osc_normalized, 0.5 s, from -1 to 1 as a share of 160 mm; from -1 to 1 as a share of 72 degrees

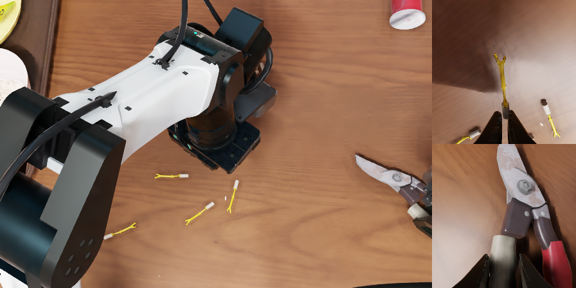R 220 -173 26, 37 56 -75, 74 -66 -13, 20. L 296 97 33, -4 2 -100, -57 -82 0, 4. Camera -8 -1 868, 36 11 -93, 6 -99 -10

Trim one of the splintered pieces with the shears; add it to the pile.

[0.081, 0.141, 0.148, 0.168, 0.116, -0.202, 1.00, 0.147, -0.055, 0.106, -0.014, -0.020, -0.157, 0.98]
